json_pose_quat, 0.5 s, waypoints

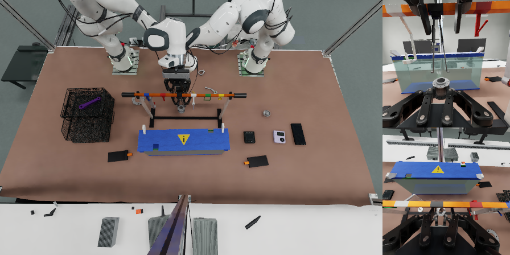R 440 -47 295, 55 -1 -84, 1 -100 2, 50. L 453 -37 156, 99 1 -15, 1 -100 -5, 29. Camera 868 27 1050, -31 0 -95, -1 100 0
{"right": {"position": [0.440, -0.047, 0.295], "rotation": [0.007, 0.958, 0.006, 0.285], "gripper": 0.050}, "left": {"position": [0.453, -0.037, 0.156], "rotation": [0.023, -0.758, 0.016, -0.651], "gripper": 0.029}}

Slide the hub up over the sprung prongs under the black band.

{"right": {"position": [0.443, -0.036, 0.287], "rotation": [-0.002, 0.961, 0.004, 0.276]}, "left": {"position": [0.453, -0.036, 0.156], "rotation": [0.022, -0.759, 0.016, -0.651], "gripper": 0.000}}
